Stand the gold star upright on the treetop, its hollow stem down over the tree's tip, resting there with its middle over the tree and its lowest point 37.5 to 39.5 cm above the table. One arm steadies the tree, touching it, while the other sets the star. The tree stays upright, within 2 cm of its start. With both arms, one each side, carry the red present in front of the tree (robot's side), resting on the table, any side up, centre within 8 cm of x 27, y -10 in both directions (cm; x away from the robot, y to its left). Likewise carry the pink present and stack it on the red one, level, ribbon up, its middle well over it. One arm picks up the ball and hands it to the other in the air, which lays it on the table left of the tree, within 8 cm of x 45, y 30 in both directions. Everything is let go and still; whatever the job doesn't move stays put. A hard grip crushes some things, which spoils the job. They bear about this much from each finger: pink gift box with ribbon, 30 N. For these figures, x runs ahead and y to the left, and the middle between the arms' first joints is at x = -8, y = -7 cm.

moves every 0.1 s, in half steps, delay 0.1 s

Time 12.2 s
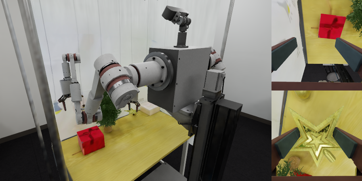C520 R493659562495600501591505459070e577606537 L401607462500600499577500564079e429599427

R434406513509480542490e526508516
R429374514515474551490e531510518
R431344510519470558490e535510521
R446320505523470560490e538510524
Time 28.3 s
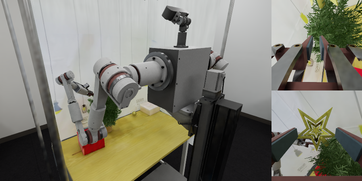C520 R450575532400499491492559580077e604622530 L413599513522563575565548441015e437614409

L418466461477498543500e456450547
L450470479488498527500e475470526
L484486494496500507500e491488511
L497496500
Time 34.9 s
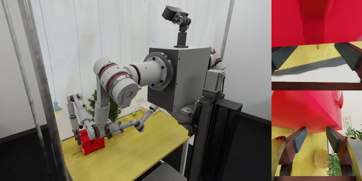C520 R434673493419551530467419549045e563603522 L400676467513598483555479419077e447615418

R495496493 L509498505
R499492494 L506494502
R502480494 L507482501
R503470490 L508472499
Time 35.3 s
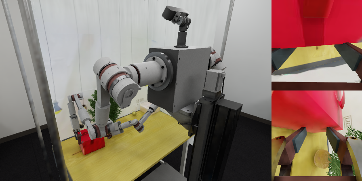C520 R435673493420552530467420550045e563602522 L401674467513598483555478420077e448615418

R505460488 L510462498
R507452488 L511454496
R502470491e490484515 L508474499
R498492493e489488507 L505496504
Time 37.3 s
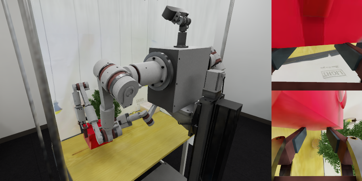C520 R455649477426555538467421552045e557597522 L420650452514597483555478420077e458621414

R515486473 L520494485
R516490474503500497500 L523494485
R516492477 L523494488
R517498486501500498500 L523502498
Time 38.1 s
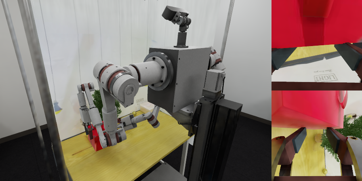C520 R464649474430557543467421551045e557597519 L430651449514597483555478420077e464624411

R520508498504500498500 L526514509
R518510500 L525512508e507506488
R517508501501500498500 L525510511e505506488
R518506507501502498500 L524508515
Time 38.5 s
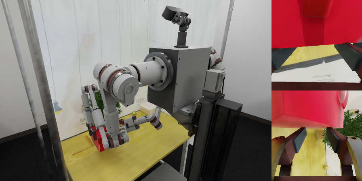C520 R468651476431557546467420550045e558599519 L434654450514597483555478420077e467625410

R519506508501502498500 L524508518
R519506508501502498500 L524508518
R519506508501502498500 L524508518
R519506508500500497500 L527508517
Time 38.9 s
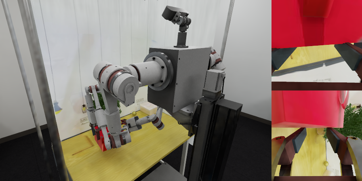C520 R473653479434557548468420550045e560600520 L439655454514598483555478419077e469625410

R518506510501500498500 L527508517e504504493
R509504505 L517506511e491502489
R509504502501500498500 L514506512
R515504507503502497500 L522506518
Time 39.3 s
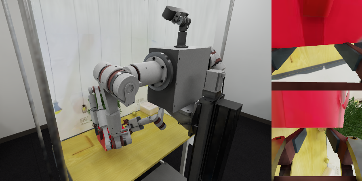C520 R477654482435558550467420550045e562601522 L442657456514598483555478419077e470626410

R518506510 L526508519
R518506510500500497500 L524508518
R518506513501502496500 L524506518e497502495
R517504511 L525506520e492502494
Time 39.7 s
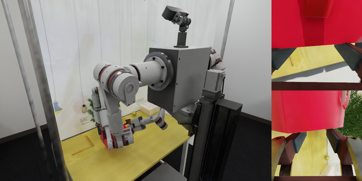C520 R481656485438559553467420550045e564602524 L447658460514597483556478420077e472626410

R518504510501500498500 L523508519
R510504503 L515506513
R509504505501500498500 L517504511
R515504510501502498500 L523506516
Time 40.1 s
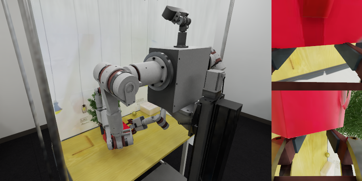C520 R485657488440559554467420550045e565603525 L451660462514597482555478420077e472626410

R517506511 L525506520e490500497
R517506511501502498500 L525506520e485500496
R518504513 L522508518
R518504510501500498500 L523506519
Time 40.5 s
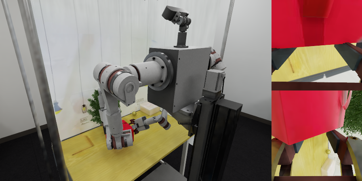C520 R490659491442559556467420550045e568605527 L455662466514597482554477419077e472626410

R517506511501502498500 L525506520
R509504505 L517504514e485500496
R510504506501500498500 L517504514e481500495
R515504510 L520506517
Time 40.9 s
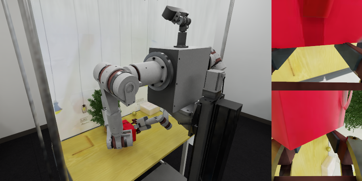C520 R493660494444559558467420550045e570606529 L459663469514597482555477419077e472625411

R517506511501500498500 L523506519
R518506513501502498500 L525506520
R518504513500502497500 L526506519e489498501
R517506511 L526506519e483498499
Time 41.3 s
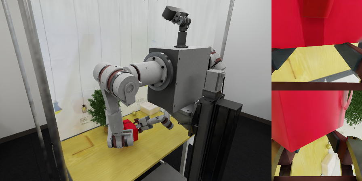C520 R498661498446560559467420550045e572606531 L464664472514597482555477420077e472625412

R517506511501502498500 L520508519
R510504506 L515504513
R509502505 L517504514
R515504510501500498500 L523506519e487498503
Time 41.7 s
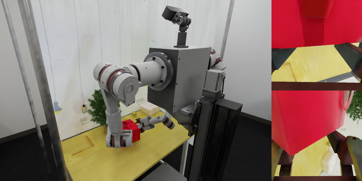C520 R501663500448560561467420550045e575607532 L467666475514597482554477419077e470625413

R518506513 L525506520e482496503
R517506511 L522506518
R517506514501500498500 L523506519
R517506514501502498500 L525506520
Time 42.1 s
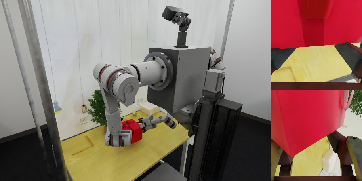C520 R506664504449560562466420550045e577608535 L471667479514597482554477419077e469624414

R517506511 L526504519e486496507
R510504506500500500500 L517502514e475496502
R509504508500502500500 L514504514
R515506510 L522506518
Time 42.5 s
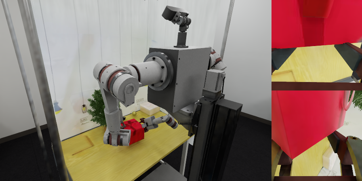C520 R509665507451560563466420549045e580608537 L475668482514597482554478419077e467623416

R518508513498500499500 L526506519
R517506514500500497500 L526506519e485494508
R517506514 L525508520e480492509
R509504508 L516504516
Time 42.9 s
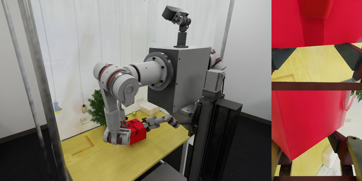C520 R514667510452560564465420549045e583609539 L479670485513597482553478418077e467622418

R506512505500502500500 L515510513
R508518506 L515518513
R509520505 L517520511e482496500
R504518501 L514518509e476496498
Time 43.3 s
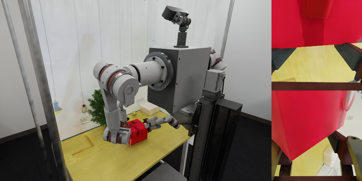C520 R517671512453560564464420549045e585610540 L482674487513597482553478418077e466622419

R498516499 L505516504
R504508501 L498508499
R510500506 L490502494
R515494510 L485494490e472498487
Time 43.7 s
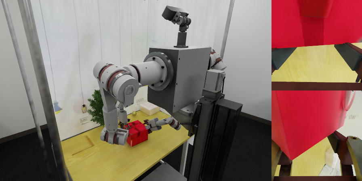C520 R517672512452560563466420550045e587610541 L482675488514598483553478418077e462621418

R520488514 L482488487e468498489
R512492507 L485492493
R509478508e513502506 L488478495
R514456509e515500513 L485456493
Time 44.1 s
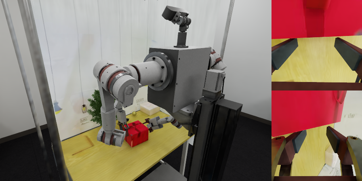C520 R520669514451560563466420550045e588609544 L480672486515597483553478418077e459621418

R514438509 L487436494
R509422508 L490422494
R508418506 L488418495
R507418504 L488418498e484480528
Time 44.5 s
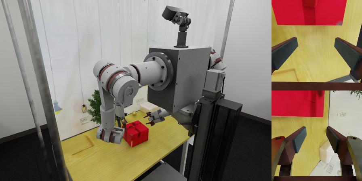C520 R522653516451560563466420550045e589608547 L477657484515597483553478418077e457619421

R503454503 L494454501e484486516
R498490499 L497490503
hold
hold
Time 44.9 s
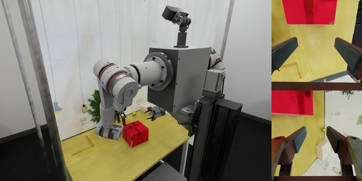C520 R523647516451560563467420550045e588606548 L476650484515598484553478418077e456617424

R496498505499502502500e500500500
R488494514498508506500e500500500
R477486528495516512500e498498499
R464480543494524516500e497498500
R457474558492532522500e497496500
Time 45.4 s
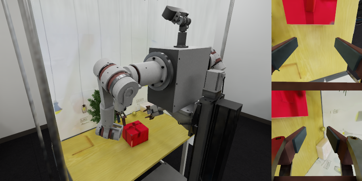C520 R518644522454558567479419555045e588606549 L476650484515598484553478418077e456617424

R453468572488538527500e497496503
R451462587486544530500e499496504
R455460601484550531500e499496504
R462460614483556536500e499496504
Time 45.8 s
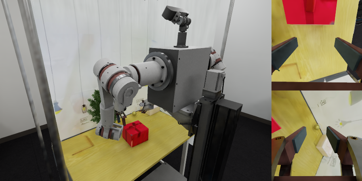C520 R508637541465556575517425564045e588605549 L476650484515598484553478418077e456617424

R470460623482558537500e501496506
R484464632479562537500e501496506
R497472638478566539500e502498504
R511480640477568540500e503500503
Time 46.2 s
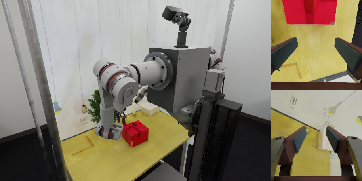C520 R504629569485561578565447554045e588604550 L476650484515598484553478418077e456617424

R527490640475570539500e505500504
R540504630475568536500e503500503
R551516620473568535500e503502503
R559530607472570534500e502502501
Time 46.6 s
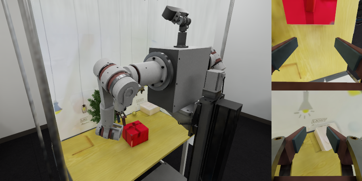C520 R512630598504573568596479517045e589605551 L476650484515598484553478418077e456617424

R564542592472568531500e502502501
R567552576471564528500e503504500
R565558559474562525500e503506497
R561564543474558522500e503506497
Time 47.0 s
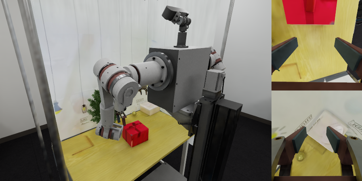C520 R527641615516587546595499469045e589605551 L476650484515598484553478418077e456617424

R555566528473552519500e503504497
R548564514475548518500e501504496
R540560505477542515500e501504496
R531550497481534510500e500504497
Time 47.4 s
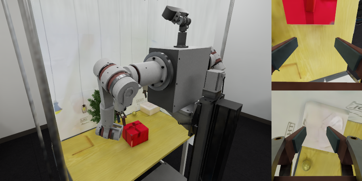C520 R537655619516596523577502437045e589606550 L476650484515598484553478418077e456617424

R522540495485526508500e500502497
R515530494489520507500e498502499
R509518495493512502500e498500499
R504506498e499498502
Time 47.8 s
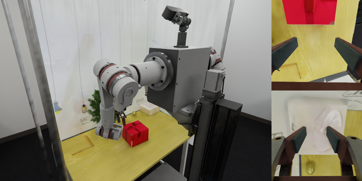C520 R541661618514598512567500426045e589607550 L476650484515598484553478418077e456617424

R500500500
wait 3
R500510500e501502498
R500532500e504506495
R500536500e504506493
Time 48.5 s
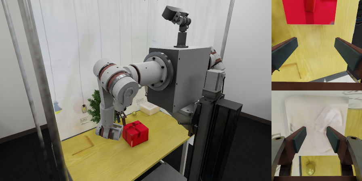C520 R540664619513598513567500425045e589607550 L476650484515598484553478418077e456617424

R501518498e501504496
hold
hold
hold
